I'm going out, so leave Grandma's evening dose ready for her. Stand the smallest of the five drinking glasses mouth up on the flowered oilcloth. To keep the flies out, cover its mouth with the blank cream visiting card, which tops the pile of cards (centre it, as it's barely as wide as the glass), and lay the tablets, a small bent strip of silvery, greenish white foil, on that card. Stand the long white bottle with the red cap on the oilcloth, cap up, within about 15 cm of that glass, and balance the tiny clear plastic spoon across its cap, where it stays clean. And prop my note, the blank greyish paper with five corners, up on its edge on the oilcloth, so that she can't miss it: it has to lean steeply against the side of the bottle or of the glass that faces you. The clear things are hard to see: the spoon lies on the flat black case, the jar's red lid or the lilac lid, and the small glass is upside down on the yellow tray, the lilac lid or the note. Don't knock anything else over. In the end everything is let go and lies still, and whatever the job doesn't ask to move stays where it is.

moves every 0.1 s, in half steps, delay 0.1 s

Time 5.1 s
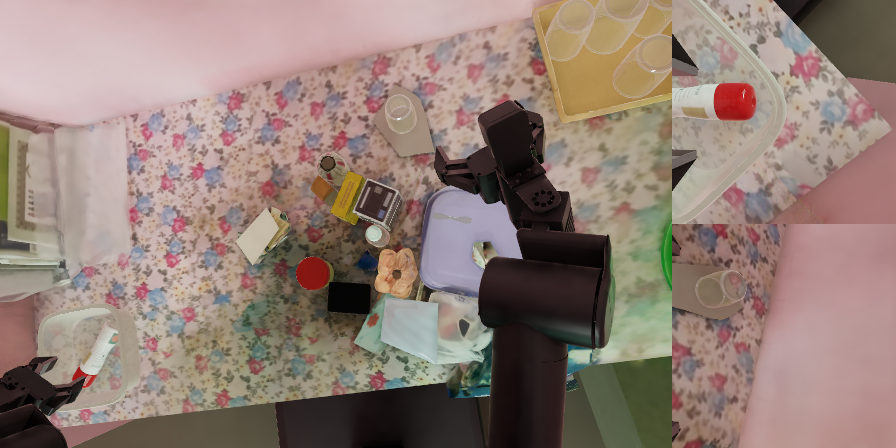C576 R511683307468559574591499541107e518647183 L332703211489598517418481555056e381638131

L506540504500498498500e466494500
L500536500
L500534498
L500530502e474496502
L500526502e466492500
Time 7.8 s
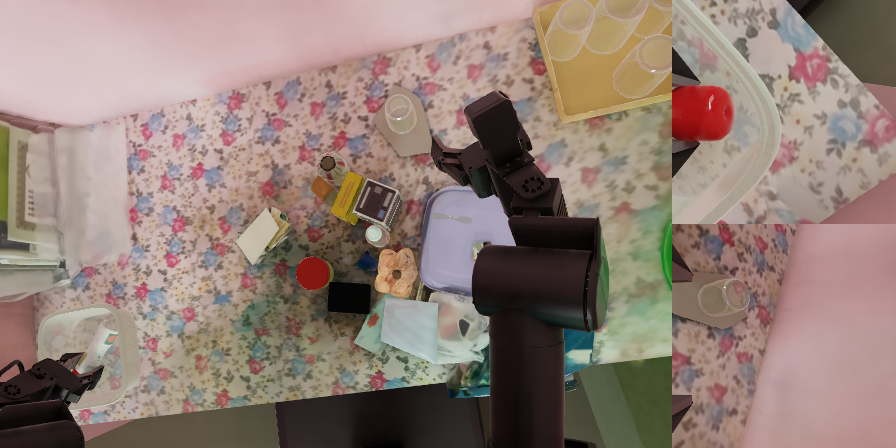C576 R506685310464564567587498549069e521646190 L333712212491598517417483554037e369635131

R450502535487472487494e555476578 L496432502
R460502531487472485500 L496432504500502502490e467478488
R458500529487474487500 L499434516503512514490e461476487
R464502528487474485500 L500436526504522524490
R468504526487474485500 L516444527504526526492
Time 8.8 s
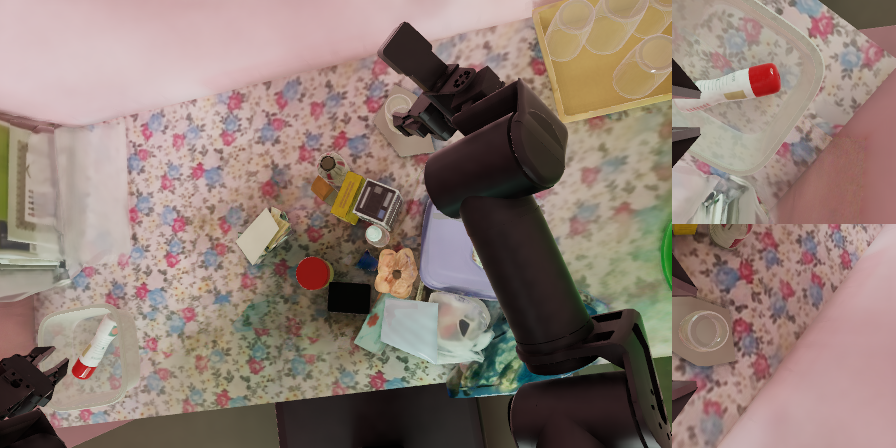C576 R490688319456582538563498577063e531636218 L335688219473593524436464568022e360628127

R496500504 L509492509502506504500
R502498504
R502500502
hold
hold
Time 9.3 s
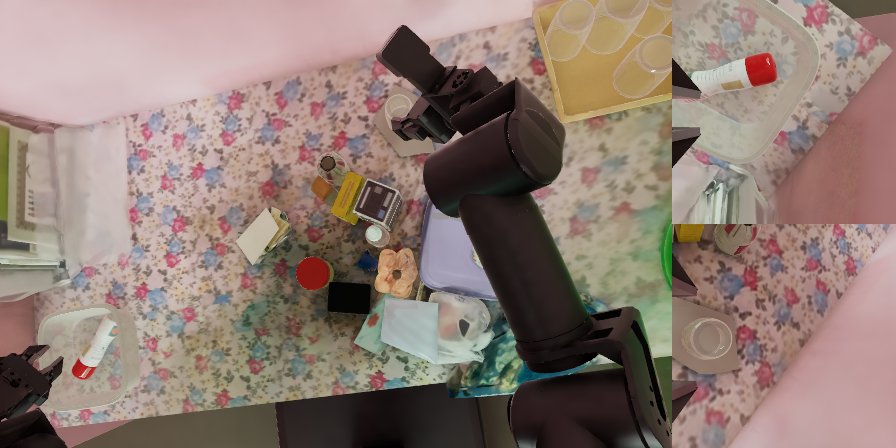C576 R490689318456582536562499578063e531636219 L335687220471592526438461568022e359628127

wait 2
L496512494498496494533
L493524488499490488533
L489528483497486486523
L489528483495484484506
L491526487497484482500
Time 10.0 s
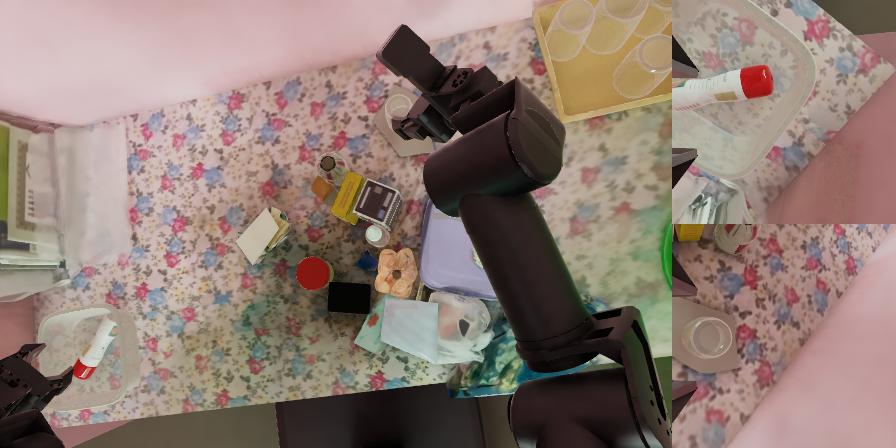C576 R490689319456582536562499578063e531636219 L334691217477595522431468565054e360628127

L491524489497484482500
L493522492497484482500e493506512
L492518495497486484500e489504513
L490510497499492492500
L494510500
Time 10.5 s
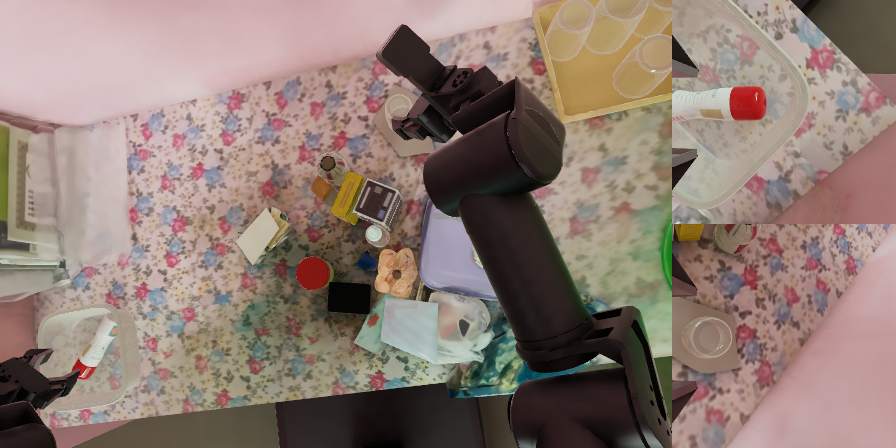C576 R490689319456582536562499578063e531636219 L333697215489598518420481557054e360630130

L498514498
L500514498500498498500
L500514498e490496503
L498514500e488496503
L498510498
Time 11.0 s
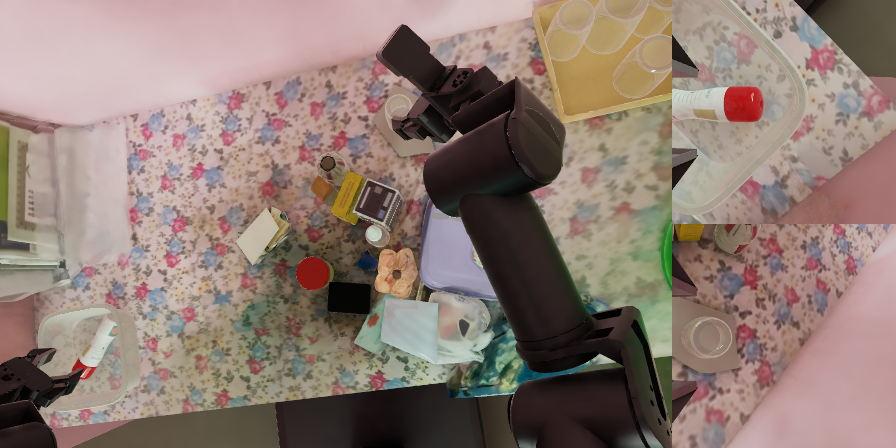C576 R490689319456582536562499578063e531636219 L332700215490598518419482556054e360630130

L500506498
hold
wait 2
L500518502
L500536504
L502542502
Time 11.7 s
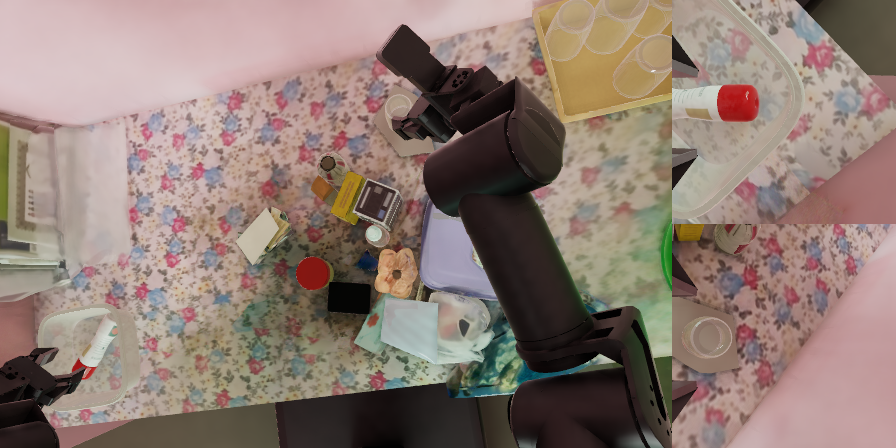C576 R490689319456582536562499578063e531636219 L332704215490598517419482556054e360631131

L502542502500498498500
L502538502
L502534502
L502530502
L502526502
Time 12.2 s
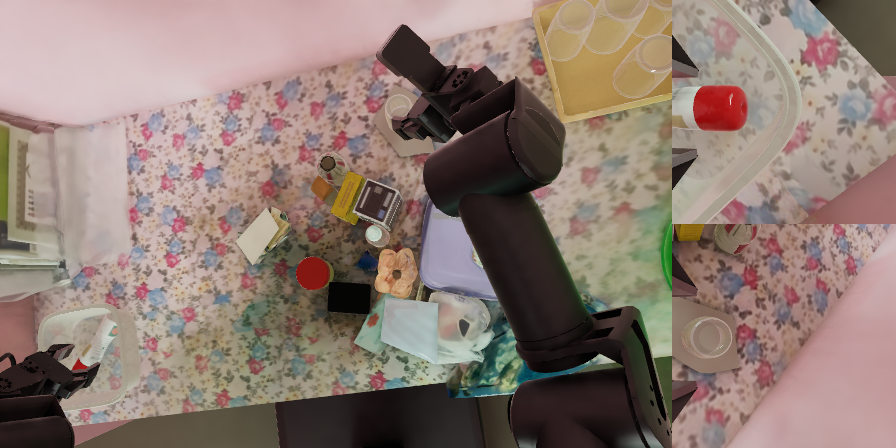C576 R490689319456582536562499578063e531636219 L332712215490598517419482555054e362633133

L502518502
L500514502
L500514500
L502516500
L502516500
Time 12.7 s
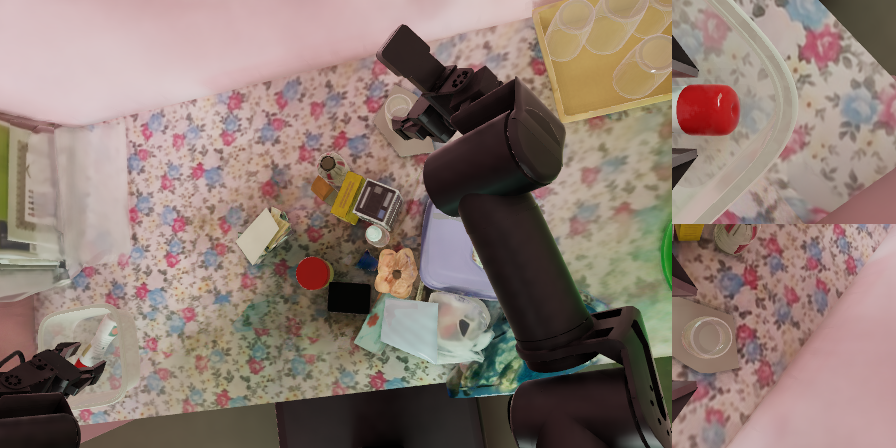C576 R490689319456582536562499578063e531636219 L332716215490598517419482555054e363634134

L502516502
L502512502
L502506500
hold
hold
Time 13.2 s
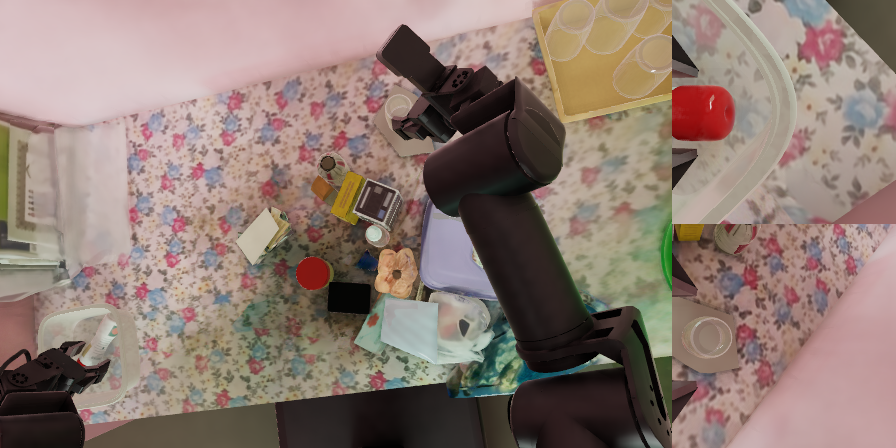C576 R490689319456582536562499578063e531636219 L332719216490598517419482555054e364635135

hold
L502502500500498500468
L502500500500498500468
L500500500500498500477
L500500500500500500486
L500500500500500500486
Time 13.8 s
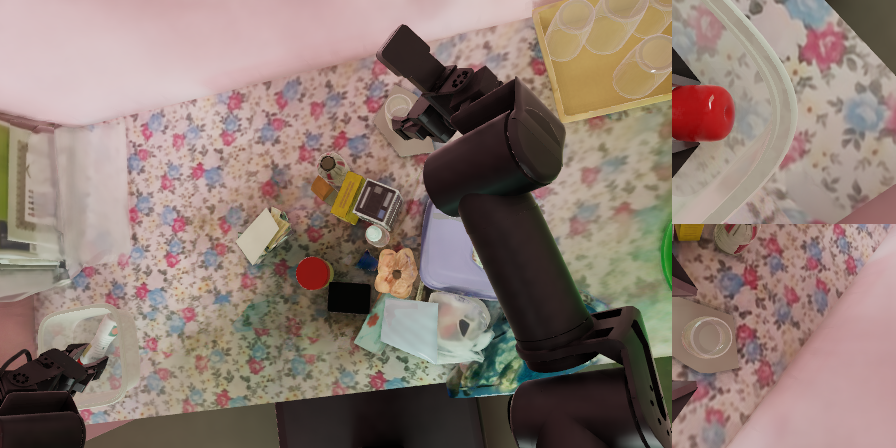C576 R490689319456582536562499578063e531635219 L332719216490598517418482555036e364635135

L500500500500500500486
R496506504498496498500 L498478498
R489512509496492496500 L498456496
R485512511496490496500 L494438496
R485512513496490494500 L494434496
R487512509494488494500 L494432496
R488512507494488496500 L494432496
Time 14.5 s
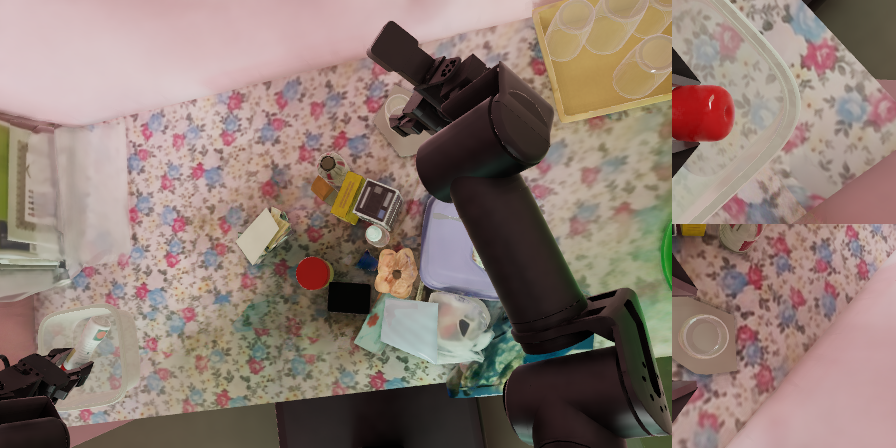C576 R488692321457585530556499583063e529633224 L332707215491598517418483554036e362632131

R490512507496494498500 L500432498501512512490
R494514504 L506434500503520522490
R492508501 L526442504504526526490e488472473
R494504500 L536446506504528528490
R494500500 L545452511504530526490
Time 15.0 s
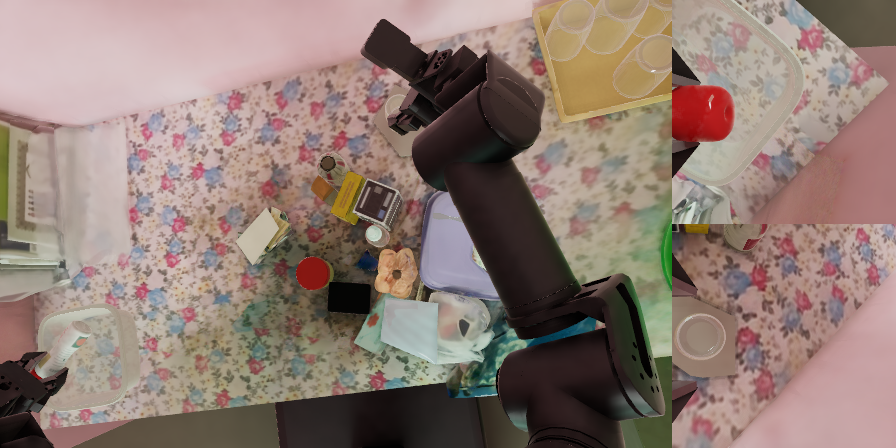C576 R487695322458587527553500585063e528632227 L333691215477595522430468564036e357626127

R494500498 L549458513504530526490
R494500498 L555464516504530528490
R496500500 L559468518502530528490
L563474520502528526490
L563476524504528526490
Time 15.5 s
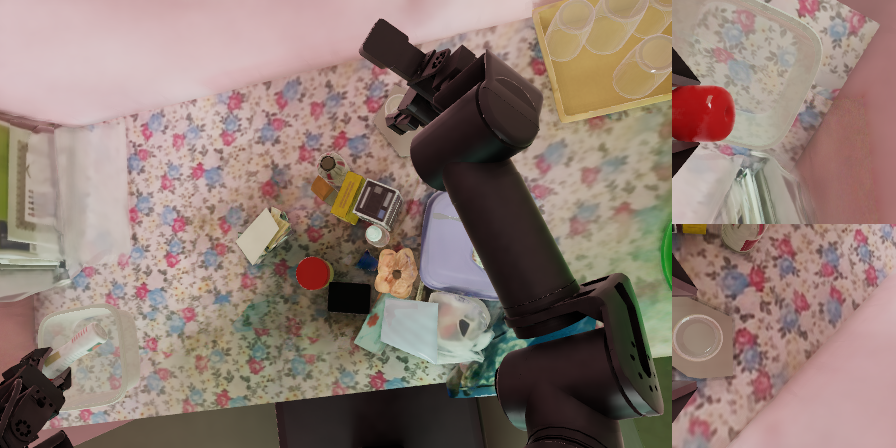C576 R486695322458587527553500585063e527632227 L344680219459585534460450577036e356623125

L565484522504528526490
L563486522504528526490e545518489
L563490522502528526490e549516487
L561490518502526526490
L565494520504526526490
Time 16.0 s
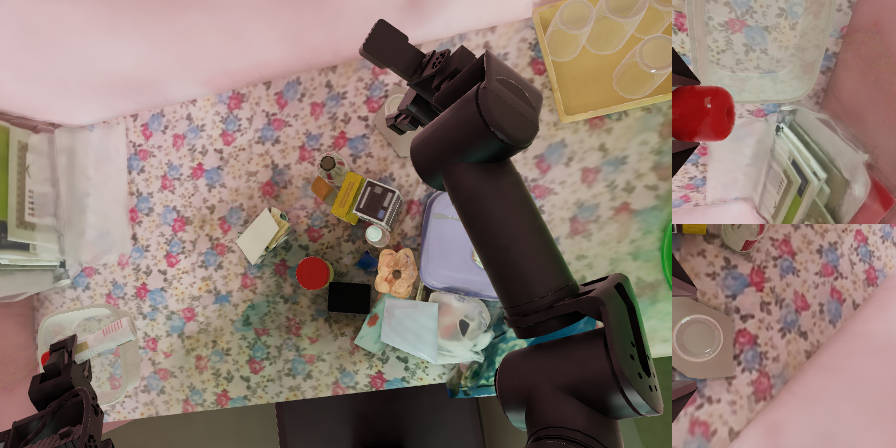C576 R486695322458587527553500585063e527632227 L359674226449571549495441580037e364628124

L565494524504528526490
L565498524504528528490
L563498524504528528490e530512500
L563504524502528528490
L561504524504526528490
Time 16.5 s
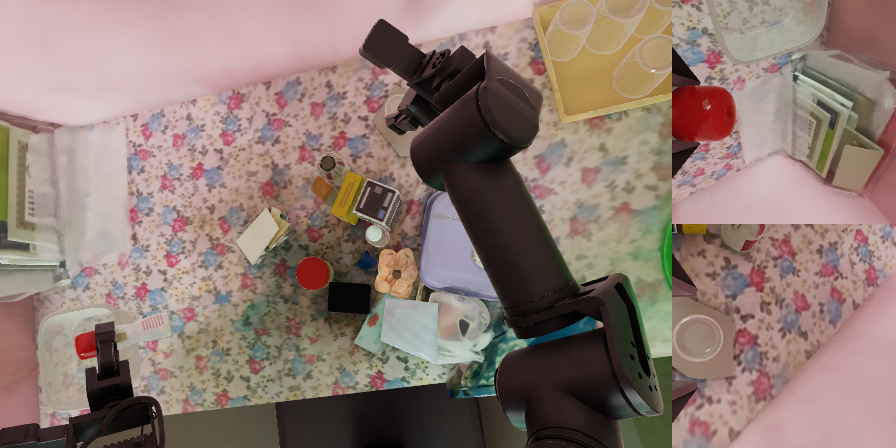C576 R486695322458587527553500585063e527632227 L375672232447554565530441575037e370631125

L563506524504526528490
L562508526504528528490
L560512526504528528490
L560514526504528528490
L560518526504528528490
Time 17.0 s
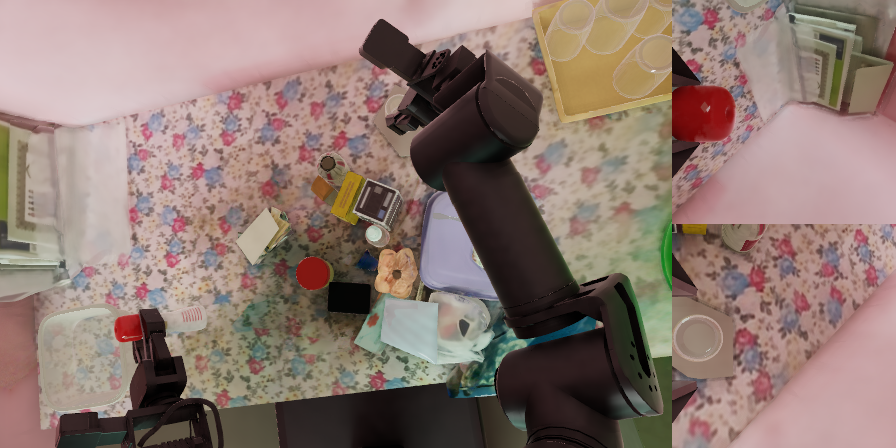C576 R486695322458587527553500585063e527632227 L391674238452538579562450561037e374634128

L558522526506528528490
L553528523506528528490
L549532521504526530490
L541534519504526530490
L535534516506528528490
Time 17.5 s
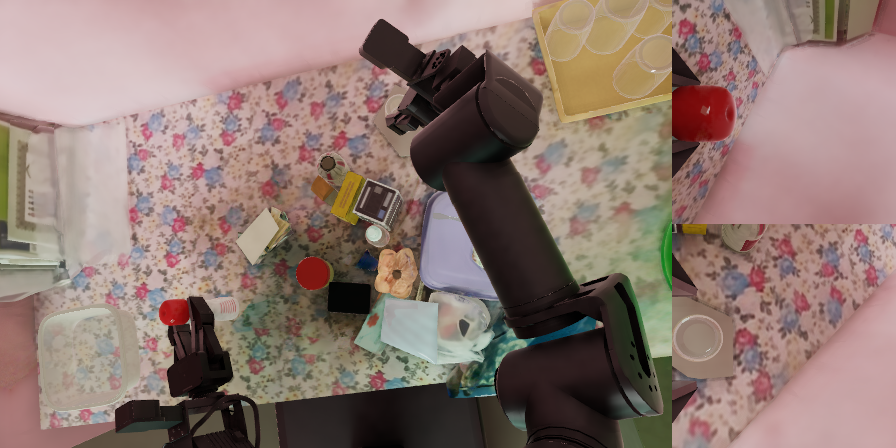C576 R486695322458587527553500585063e527632227 L404680243465523591585468541037e375638134

L525536514506528530490
L517536511504528530490
L511534509504528530490
L508532505506528530490
L502530502505520522490
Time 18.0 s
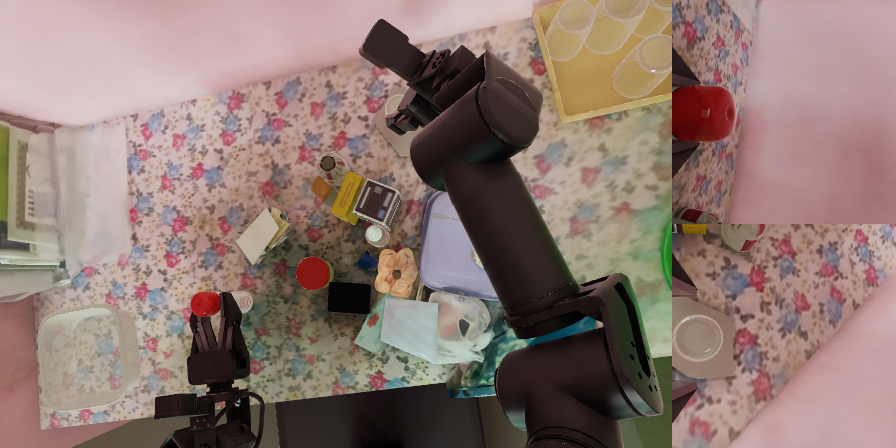C576 R486695322458587527553500585063e527632228 L411689246485512598598491516037e372641140

L500526504503512514490
L502516504501506508490
L500512502
L502512500
L502514500
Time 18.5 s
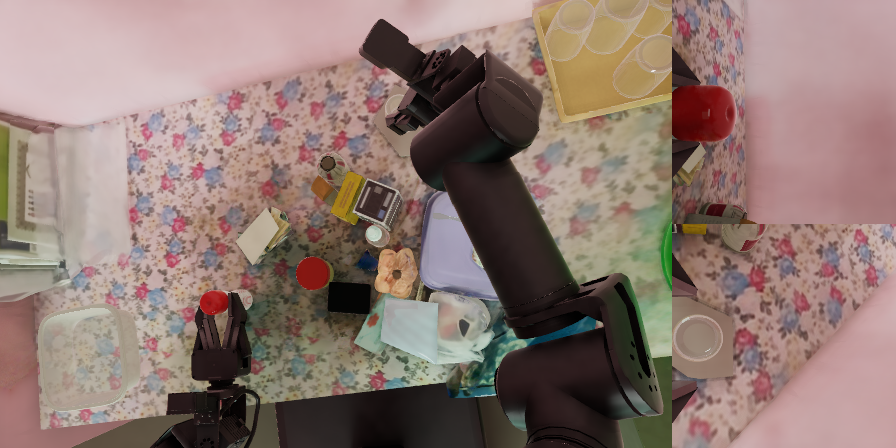C576 R486695322458587527553500585063e527632228 L410694246491509599600500509037e370642144

L502512502
L502512502
L502510502
L502504502
L502500502
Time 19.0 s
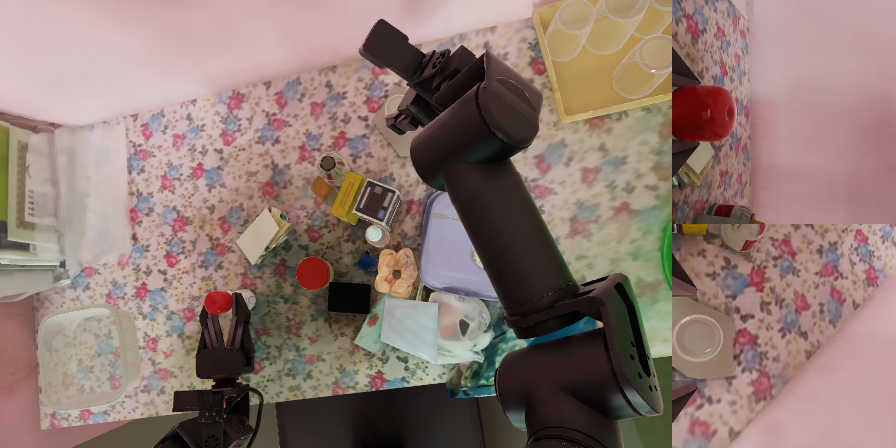C576 R486695322458587527553500585063e527632228 L411698246491509599600500509037e372643145

hold
hold
hold
hold
L500498500500502500520
L500500500500502500520
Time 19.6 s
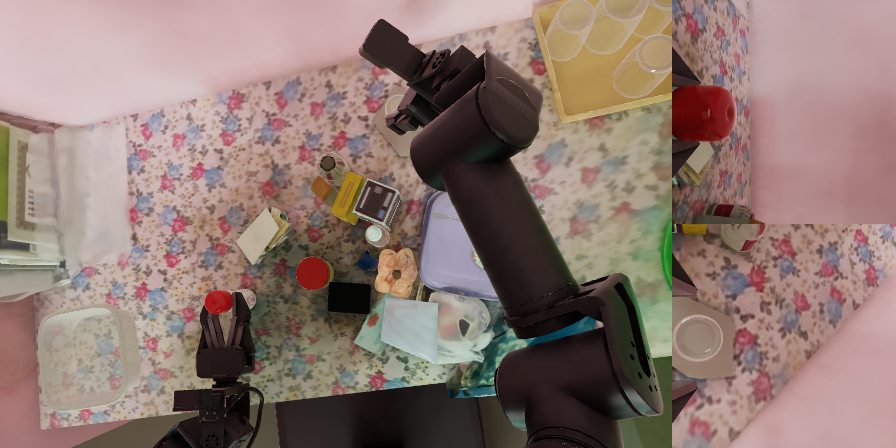C576 R486695322458587527553500585063e527632228 L411698246492509599600500508038e372643145

L498500500500500500516
L498500500500500500505
hold
hold
hold
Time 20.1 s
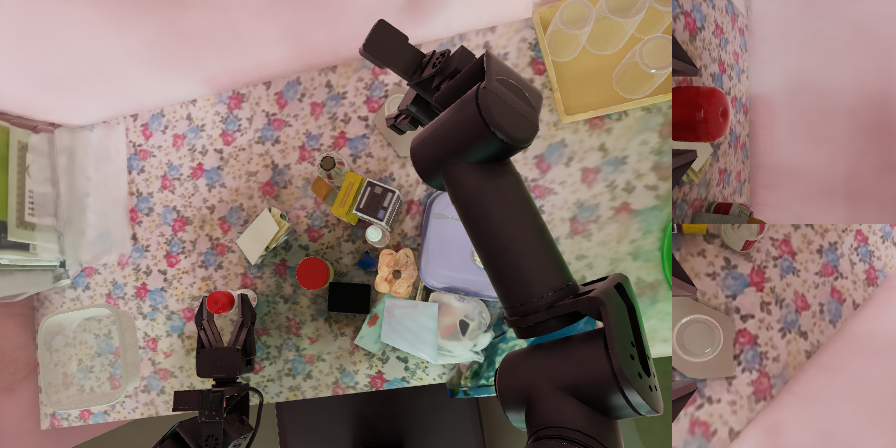C576 R486695322458587527553500585063e527632228 L411697246492509599600500508055e372643146

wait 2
R496514502
R490530503
R488536503500498500500
R490534505
R494530506
R494526504
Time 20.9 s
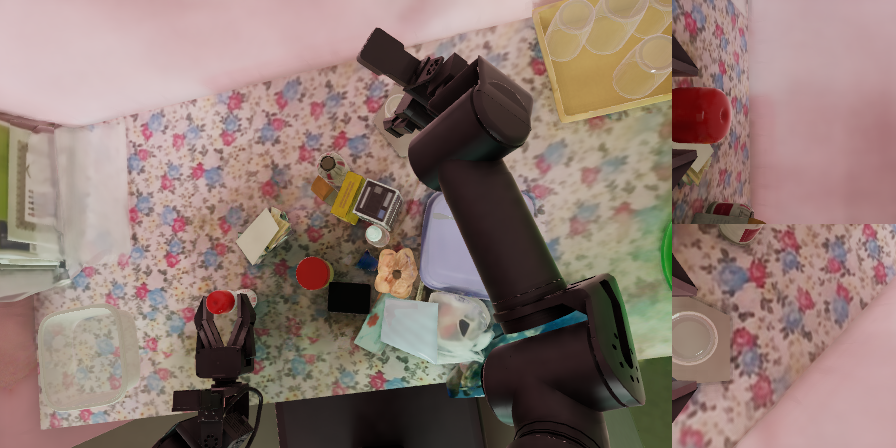C576 R484702323458587527552499585063e524632229 L411697246492509599600500508055e372643145

R496516502
R496512502
R496512502
R496514502
R496514502
